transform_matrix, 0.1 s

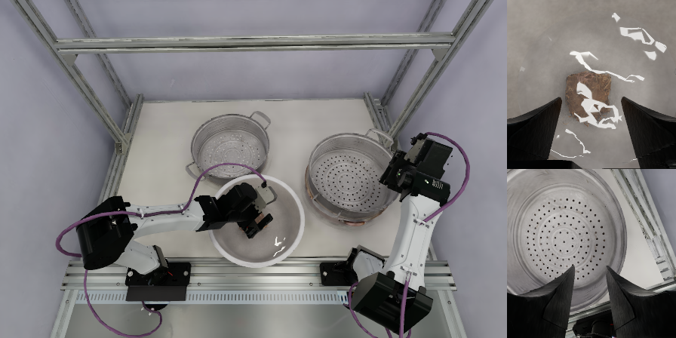R 231 -400 220, 66 -18 -73, -40 -91 -13, 40. L 172 1 73, 35 -57 -75, -85 -52 0, 84. Camera -165 -16 953, 51 2 -86, 1 -100 -2
right matrix: 0.640 -0.396 0.658 0.231 -0.378 -0.908 -0.179 -0.400 0.669 -0.135 -0.731 0.220; gripper: 0.040
left matrix: 0.388 -0.854 0.346 0.172 -0.636 -0.520 -0.570 0.001 0.667 0.001 -0.745 0.073; gripper: 0.084

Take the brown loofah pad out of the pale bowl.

right matrix: 0.618 -0.455 0.641 0.239 -0.441 -0.876 -0.197 -0.379 0.651 -0.161 -0.742 0.237
left matrix: 0.369 -0.861 0.349 0.178 -0.633 -0.508 -0.584 0.000 0.681 -0.005 -0.733 0.059
